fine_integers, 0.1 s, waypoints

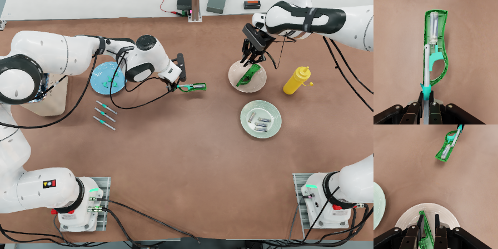R 563 -217 160, -22 40 -89, 88 48 0, 22. L 494 116 77, 5 -21 -98, -99 -10 -3, 12. Camera -40 44 1050, 33 1 -95, -2 -100 -2
56262,-21674,15983,-13848,-23350,-3364,2154,49419,11559,7727,22261,-20143,2722,1163

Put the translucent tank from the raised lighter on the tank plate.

52921,-16618,16260,-15619,-22499,-3443,2221,51056,8988,8664,20719,-21052,2541,0
